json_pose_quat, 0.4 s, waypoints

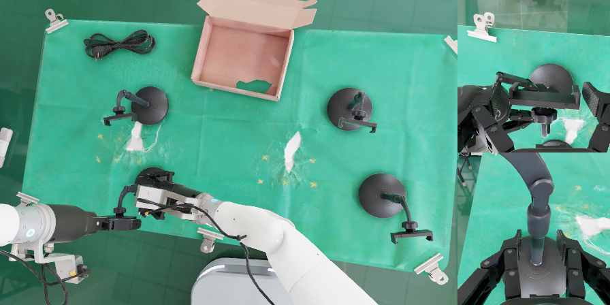R 418 201 89, 16 85 -51, 98 -19 0, 43. L 339 195 195, -10 -15 -98, 1 99 -15, 91. Camera 454 -192 969, 6 18 -98, 2 -98 -18
{"right": {"position": [0.418, 0.201, 0.089], "rotation": [0.317, -0.669, -0.552, -0.383], "gripper": 0.043}, "left": {"position": [0.339, 0.195, 0.195], "rotation": [0.051, -0.011, -0.996, 0.076], "gripper": 0.091}}

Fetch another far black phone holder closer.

{"right": {"position": [0.411, 0.173, 0.109], "rotation": [0.317, -0.665, -0.557, -0.383], "gripper": 0.050}, "left": {"position": [0.343, 0.201, 0.219], "rotation": [0.051, -0.010, -0.996, 0.071], "gripper": 0.100}}
